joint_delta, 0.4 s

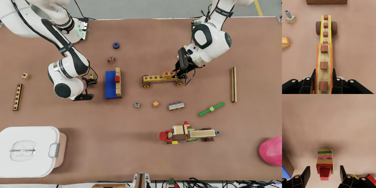R joints -4 30 25 -116 -2 114 19, 403 -336 50, -54 -3 -84, 7 -100 -1, 63. L joints -30 6 -4 -146 -77 155 124, 388 219 103, 4 -54 -84, -100 -5 -2, 32. Camera 830 28 933, -35 -2 -94, 0 100 -2

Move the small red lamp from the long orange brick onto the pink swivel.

R500500500500500500500501 L499507498502498505502468
